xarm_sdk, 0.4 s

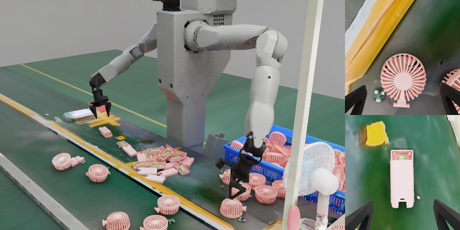R 401 -295 106, 3 45 -89, 100 -4 1, 73. L 291 759 99, 25 -25 -94, -70 -71 0, 89. Base. Head 21 62. Camera 1190 1745 895, -50 -79 -34, -85 53 0
right.set_servo_cartesian([401.4, -295.4, 105.7, 179.0, -27.0, 88.1])
right.set_gripper_position(688)
left.set_servo_cartesian([291.1, 758.6, 99.5, 180.0, -20.7, -44.4])
left.set_gripper_position(844)
base.move(0.0, 0.0, 0.0)
head.move(20.7, 62.1)

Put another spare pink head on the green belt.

right.set_servo_cartesian([401.5, -295.5, 105.7, 179.0, -27.0, 88.1])
right.set_gripper_position(692)
left.set_servo_cartesian([281.0, 763.1, 99.8, 179.7, -20.6, -45.8])
left.set_gripper_position(850)
base.move(-0.2, 0.1, 0.0)
